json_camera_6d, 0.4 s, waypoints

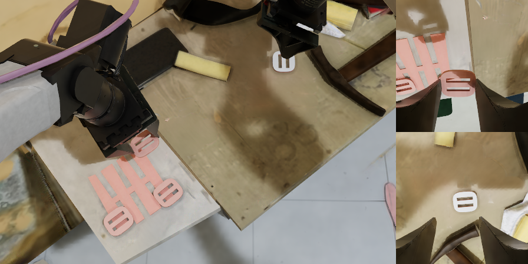R 142 -152 738, -41 34 85, 14 -89 42, 54. L -88 9 690, 17 16 97, 82 -57 -5, 41. Camera 708, -9 -41 -91
{"right": {"position": [0.142, -0.152, 0.738], "rotation": [-0.902, -0.290, -0.319, 0.137, -0.895, 0.425], "gripper": 0.054}, "left": {"position": [-0.088, 0.009, 0.690], "rotation": [-0.545, -0.808, 0.226, 0.821, -0.568, -0.052], "gripper": 0.041}}

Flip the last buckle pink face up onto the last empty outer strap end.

{"right": {"position": [0.146, -0.151, 0.766], "rotation": [-0.968, -0.150, -0.201, 0.055, -0.909, 0.414], "gripper": 0.054}, "left": {"position": [-0.103, 0.018, 0.714], "rotation": [-0.570, -0.819, 0.058, 0.813, -0.553, 0.183], "gripper": 0.035}}
